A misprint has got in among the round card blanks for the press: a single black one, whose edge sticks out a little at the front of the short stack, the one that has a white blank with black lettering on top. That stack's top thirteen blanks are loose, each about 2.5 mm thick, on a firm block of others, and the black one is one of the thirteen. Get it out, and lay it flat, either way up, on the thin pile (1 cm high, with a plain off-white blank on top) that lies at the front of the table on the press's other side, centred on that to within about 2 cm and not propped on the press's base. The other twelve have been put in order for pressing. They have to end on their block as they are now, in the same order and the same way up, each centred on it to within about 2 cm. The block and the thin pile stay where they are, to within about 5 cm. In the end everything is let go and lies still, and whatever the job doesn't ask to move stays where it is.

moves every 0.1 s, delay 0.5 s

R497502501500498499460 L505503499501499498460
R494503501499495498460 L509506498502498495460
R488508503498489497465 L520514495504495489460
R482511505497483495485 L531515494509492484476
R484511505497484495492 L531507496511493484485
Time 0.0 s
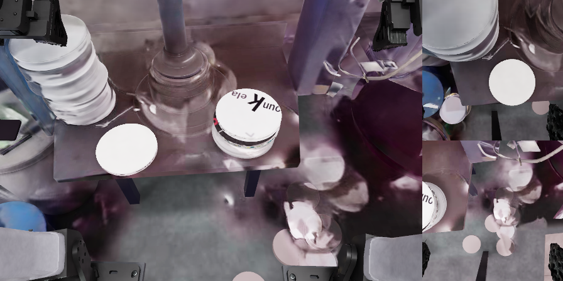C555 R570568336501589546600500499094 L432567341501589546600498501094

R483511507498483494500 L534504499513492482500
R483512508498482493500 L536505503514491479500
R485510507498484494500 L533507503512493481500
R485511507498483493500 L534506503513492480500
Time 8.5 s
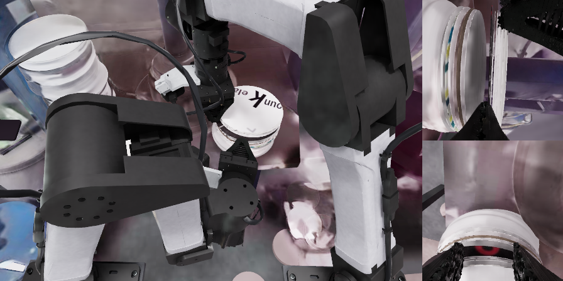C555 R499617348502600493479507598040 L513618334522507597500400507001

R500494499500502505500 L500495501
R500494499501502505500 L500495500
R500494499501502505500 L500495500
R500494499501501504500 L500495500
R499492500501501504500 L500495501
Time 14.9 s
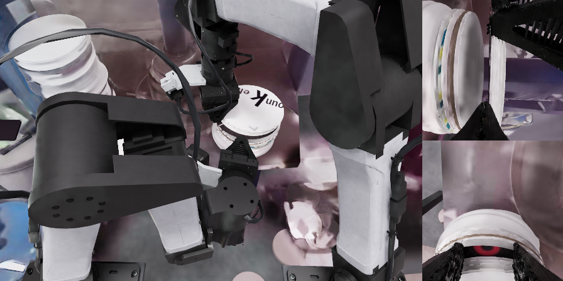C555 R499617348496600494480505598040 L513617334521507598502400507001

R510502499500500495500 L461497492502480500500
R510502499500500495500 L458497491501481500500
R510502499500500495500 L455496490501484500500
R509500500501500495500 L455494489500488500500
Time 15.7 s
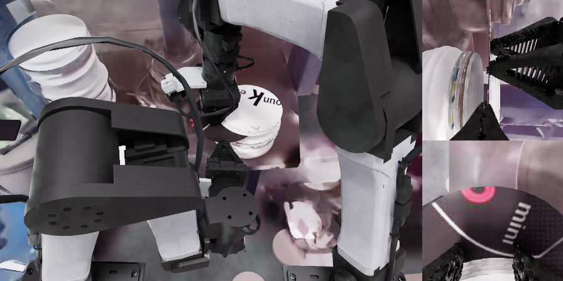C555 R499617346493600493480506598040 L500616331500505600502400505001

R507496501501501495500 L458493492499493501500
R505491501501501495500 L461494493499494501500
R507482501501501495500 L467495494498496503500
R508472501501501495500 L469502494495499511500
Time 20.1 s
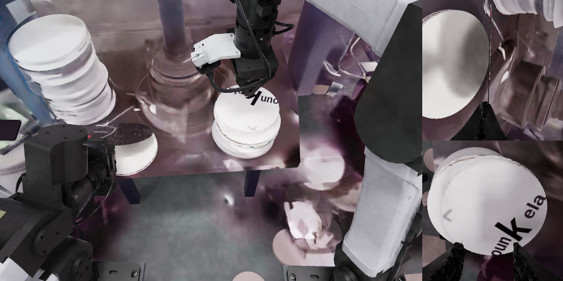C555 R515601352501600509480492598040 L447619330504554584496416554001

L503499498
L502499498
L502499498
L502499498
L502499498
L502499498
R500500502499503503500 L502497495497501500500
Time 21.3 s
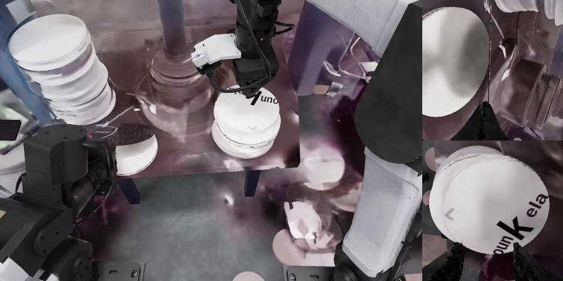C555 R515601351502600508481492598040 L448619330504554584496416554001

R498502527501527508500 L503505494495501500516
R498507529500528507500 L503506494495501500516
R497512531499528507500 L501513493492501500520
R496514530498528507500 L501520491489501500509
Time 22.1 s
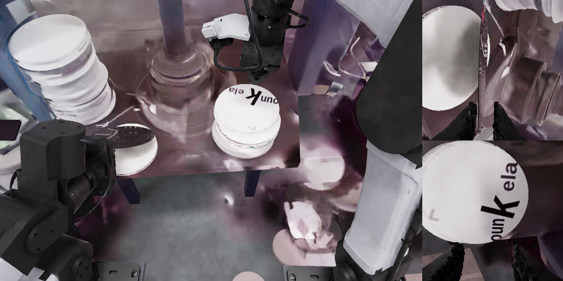C555 R521599359499599511525489596040 L448617329505556583497417556020

R498519531498528507500 L500536487485499499500
R498521529497528506500 L500528489488499498500
R498523524496528506500 L501518488491499498500
R498524523495528506500 L501513485493499498500
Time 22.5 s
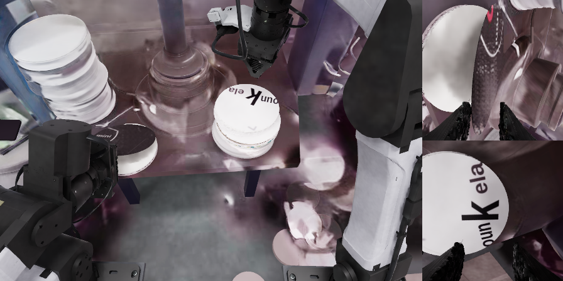C555 R523601365499599512550490586040 L448623328505564577499423564024

R498526519494528505500 L501509481493499498500
R497527517494528505500 L499508476491499499500
R496529513493528504500 L499499476492500499500
R496530510493529504500 L499489478495500500500
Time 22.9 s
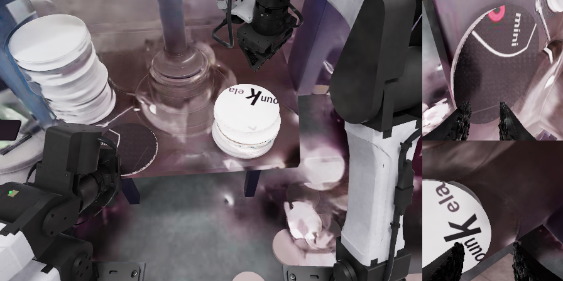C555 R525604372499599512572492569040 L448630326504572569500431572024

R496529509494527504500 L499476486499500499500
R496527507495525504500 L499472491502499499500
R496525507495521503500 L496475493502498500500
R496524507496515503500 L496486493
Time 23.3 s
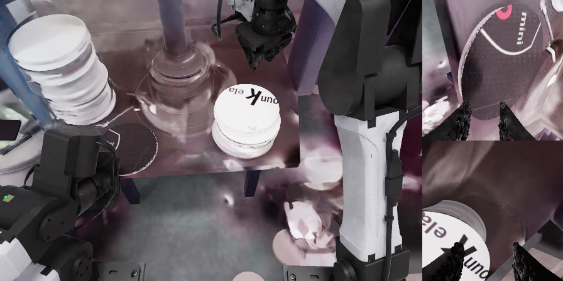C555 R526609375500600509588496547040 L448629323505573569499431573024

R496526507496514503500 L495489495500497501500
R496524507496513503500 L495490496500497501500
R496525507496513502500 L496488498501497501500
R496526507496511502500 L496487498502497501500
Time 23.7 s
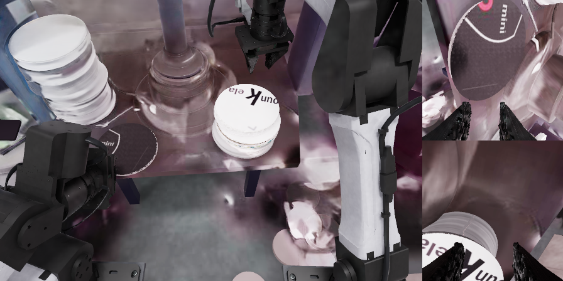C555 R526612376500600506597498525040 L449620322508568573499427569024

R496526507496510502500 L496489498502498501500
R496524507496507502500 L496492498
R496526507496512502500 L496495497
R496528507496517502500 L496496497
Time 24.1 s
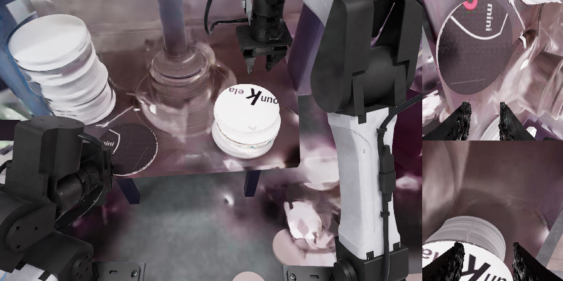C555 R526613375500600505599499513040 L449616322508566574498425567024

R496527507496516502500 L496498496
R496526507496515502500 L496497496
R496526507496513502500 L496497496
R496525507497510502500 L495498497499497501500
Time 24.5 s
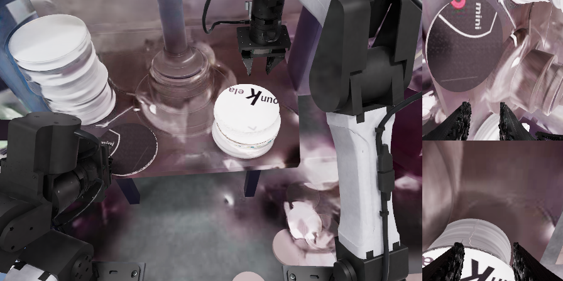C555 R526615375501600504600499504040 L449613323508564576499424565024

R496522507497506502500 L496498496
R496521507498503502500 L496498496
R496521507498502502500 L496498496
R496521507498501502500 L496498496
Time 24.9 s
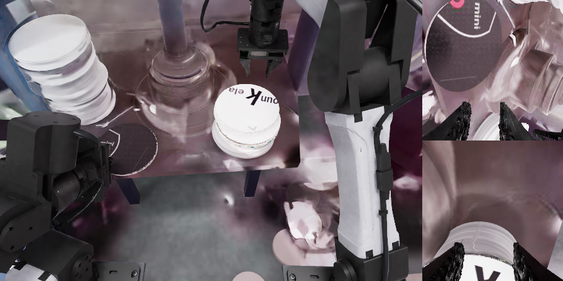C555 R526616375501600502599499489040 L449613323508564576499424565024

R496520508498501502500 L496498496
R496520508 L497498496
R496520508 L497498496
R496520508 L496498496
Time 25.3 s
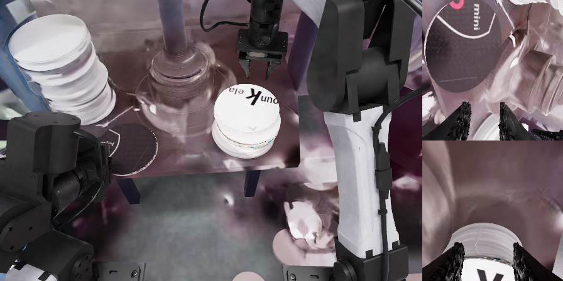C555 R526617375501600502599499484040 L449613323508564576499424565024

R496520508 L496498496
R496520508 L496498496
R496517507 L497498496
R497514507 L497498496
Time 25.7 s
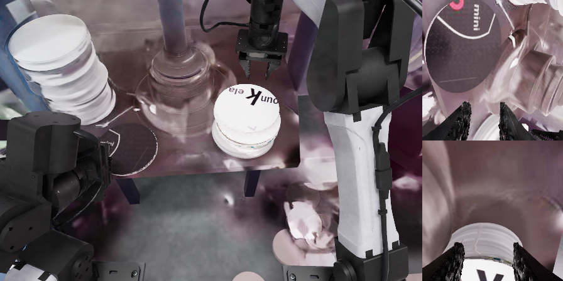C555 R526617375501600502599499484040 L449613323507564576499424564024

R497512506 L496499496
R497512506 L496499496
R498512506 L496499496
R497512506 L497499496
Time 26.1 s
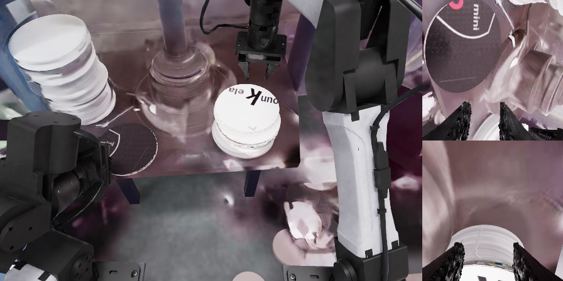C555 R525619375501600501599499484040 L449613323507564576499424564024

R497512506 L497499496
R498512506 L496499496
R497512506 L496499496
R497512506 L497499496
R498512506 L497499496
R497512506 L496499496
R497512506 L496499496
R498512506 L496499496
R495512502 L497499496
R492512499 L497499496
R490510495 L497499496
R488504494 L497499496
R488498498502499503500 L496499496
R486492499504499503500 L496499496
R486488499505499503500 L496499496
R487487497504499503500 L497499496
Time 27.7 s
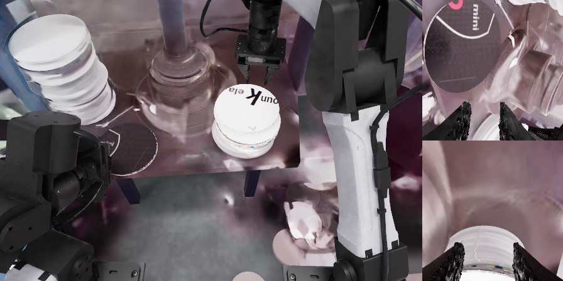C555 R526622374502600498598498483040 L449613323507564576499423564024

R487487497504499503500 L497499496
R487489497504499503500 L497499496
R488491497504499503500 L496499496
R488491498504499503500 L497499496
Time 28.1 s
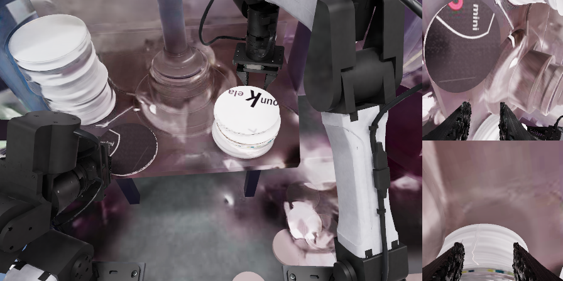C555 R525624372502600496598497482040 L449613323507564576499423564024

R489491500504499503500 L497499496
R490490502504499503500 L496499496
R491491502504498503500 L496499496
R491491502504498503500 L497499496
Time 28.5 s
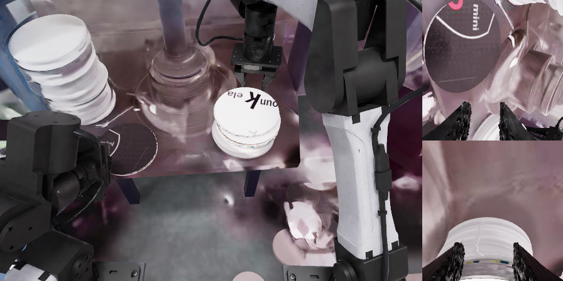C555 R523623370502600496598497482040 L449613323507564576499423564024

R491491502504498503500 L497499496
R492490502504498503500 L496499496
R491490503504498503500 L496499496
R491490502504498503500 L497499496
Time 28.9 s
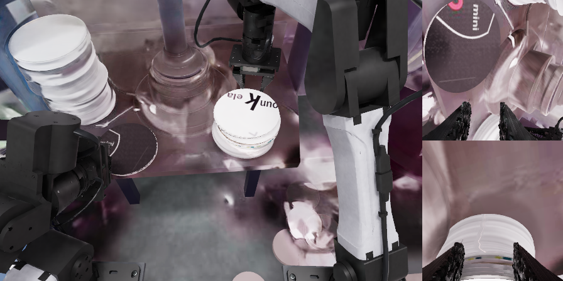C555 R523623369502600496598497482040 L449613323507564576499423564024

R491490502504498503500 L497499496
R492490502504498503500 L497499496
R491490502504498503500 L497499496
R491490502504498503500 L496499496
R491491502504498503500 L496499496
R491491503504498503500 L497499496
R491491503504498503500 L497499496
R491490503504498503500 L497499496
R491490502504498503500 L497499496
R491490502504498503500 L496499496
R492490503504498503500 L496499496
R492490503504498503500 L497499496
R491490503504498503500 L497499496
R491490503504498503500 L497499496
R491490503504498503500 L497499496
R491490502504498503500 L497499496
R491490502504498503500 L497499496
R492491502504499503500 L496499496
R494493503503499502500 L497499496
R495495502502499502500 L497499496
R495495502502499502500 L497499496
R495495502502499502500 L497499496
R497494505503499502500 L496499496
R498493508503499502500 L497500496
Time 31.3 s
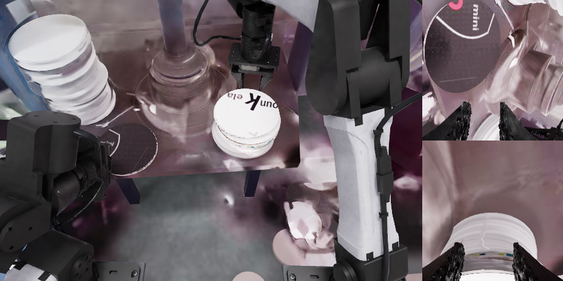C555 R522622369501600498598499482040 L449613323507564576499423564024

R500488511504499502500 L497501497
R501483514505499503500 L497501497
R500475513507498503500 L498501498
R502470509506499503500 L498501498
R503466503506498503500 L498500498
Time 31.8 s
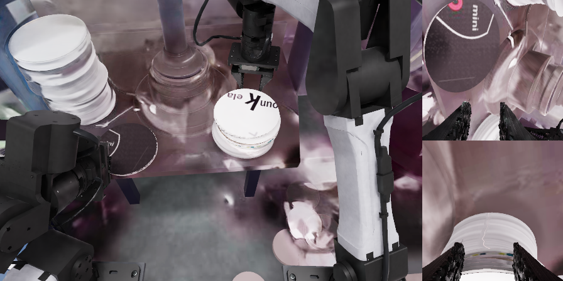C555 R522622369501600498598499482040 L449612323507564576498424564024

R503460501506498503500 L498500498
R503463498506498503500 L498501498
R502467498506498502500 L498501498
R502477498504498502500 L498501498
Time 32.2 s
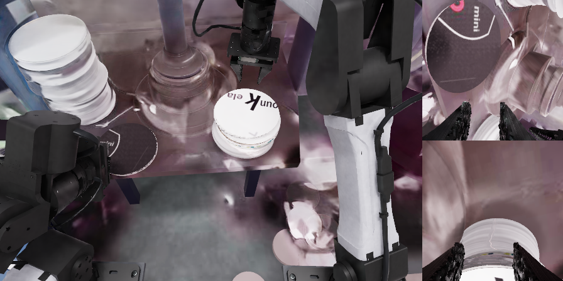C555 R521617373499600504598502482040 L449613323506564576498424565024

R502484499502498501500 L498501498
R502489501 L498501498
R501490501 L498501498
R501492501 L498501498
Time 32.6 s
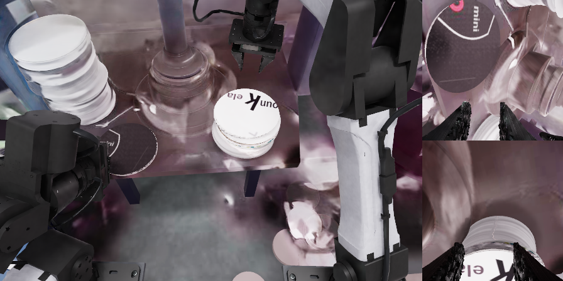C555 R521609374497599509598505482040 L449612323506564576498424565024

R501493501 L499500499
R501493502 L499500499
R501493502
R501493502
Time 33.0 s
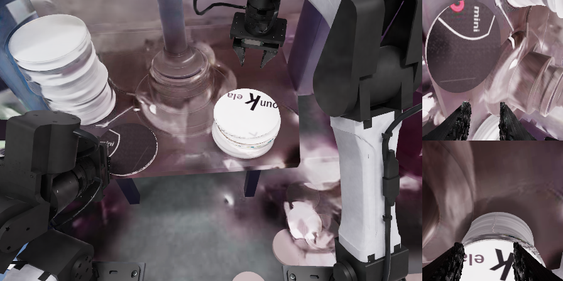C555 R521606373496599510598505482040 L449613322506565576498424565024

R501494502
R501494502
R501494502
R501494502
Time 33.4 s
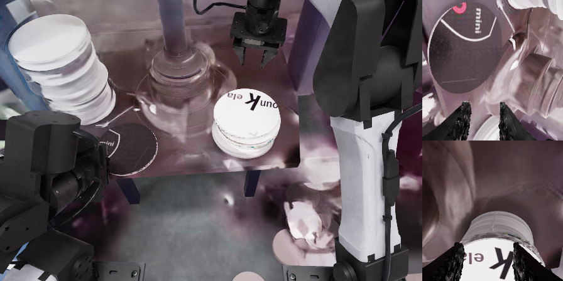C555 R521606373496599510598505483040 L448613322506565576498424565024

R501494502
R501494502
R501495502
R501498501
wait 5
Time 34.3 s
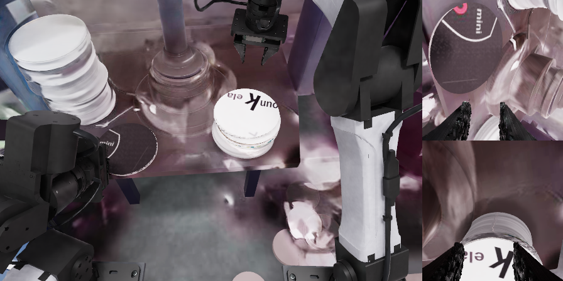C555 R521605374496599511599506484040 L448613322505565576498424565024

hold
hold
hold
hold
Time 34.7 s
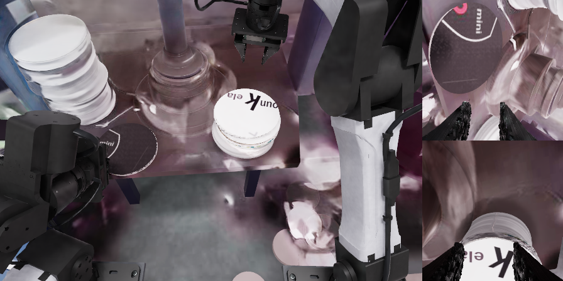C555 R521605374496599511599506484040 L448613322505565576498424565024

hold
hold
hold
hold
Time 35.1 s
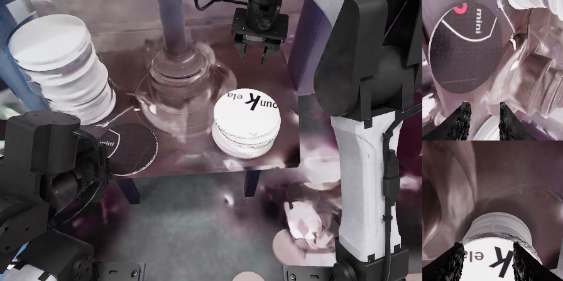C555 R521605374496599511599506484040 L448613322506565576498424565024

done
